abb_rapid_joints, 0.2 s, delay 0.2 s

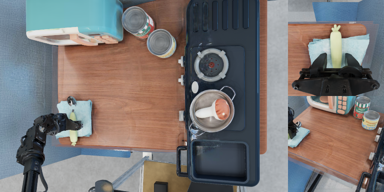R joints 36 14 26 4 47 30, 246 186 25, 0 1 -100, -4 100 1, 35. Camera 360 -239 746, -3 28 -96, 4 -96 -28
MoveAbsJ [35.7,14.4,26.0,4.1,46.7,30.5], vmax, fine, tool0;
g_MoveTo 35.0;

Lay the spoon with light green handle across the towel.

MoveAbsJ [33.2,3.4,26.1,3.3,58.8,28.2], vmax, fine, tool0;
g_MoveTo 36.2;
